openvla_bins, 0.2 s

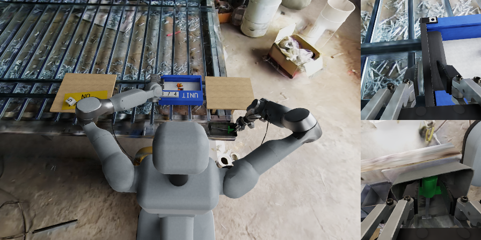R 354 67 1346, -39 47 79, -17 80 -57, 33. L -153 -239 1376, -2 -24 97, 100 1 2, 27. Camera 1206, 3 -51 -86

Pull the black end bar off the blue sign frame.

128 128 128 128 128 128 85 128 128 133 128 128 128 67
